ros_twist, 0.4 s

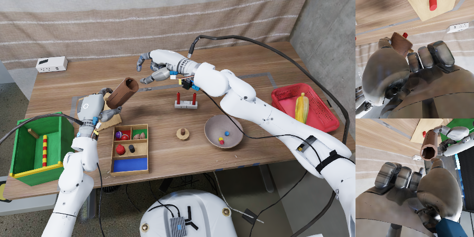R 606 115 310, 11 66 -74, -97 -9 -22, 33, tips -50 -140 234, -47 -182 234, -20 -142 134, 1 -143 131, 21 -149 124. L 624 240 167, 56 -32 -76, 81 38 44, 57, tips -71 133 220, -73 204 220, -32 149 122, -11 150 120, 9 156 113. Camera 68 86 850, 53 -10 -84, -18 -98 0

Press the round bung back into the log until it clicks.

right_twist: {linear: {x: -0.156, y: -0.198, z: -0.386}, angular: {x: -0.83, y: 0.27, z: 0.04}}
right_gripper: {position: 0.036}
right_thumb: {thumb_x: 0.000, thumb_y: 0.000, thumb_z: 0.000}
right_index: {index_x: 0.000, index_y: 0.000, index_z: 0.000}
right_middle: {middle_x: 0.000, middle_y: 0.000, middle_z: 0.000}
right_ring: {ring_x: 0.000, ring_y: 0.000, ring_z: 0.000}
right_little: {little_x: 0.000, little_y: 0.000, little_z: 0.000}
left_twist: {linear: {x: 0.000, y: 0.000, z: 0.000}, angular: {x: 0.00, y: 0.00, z: 0.00}}
left_gripper: {position: 0.014}
left_thumb: {thumb_x: 0.000, thumb_y: 0.000, thumb_z: 0.000}
left_index: {index_x: 0.000, index_y: 0.000, index_z: 0.000}
left_middle: {middle_x: 0.000, middle_y: 0.000, middle_z: 0.000}
left_ring: {ring_x: 0.000, ring_y: 0.000, ring_z: 0.000}
left_little: {little_x: 0.000, little_y: 0.000, little_z: 0.000}
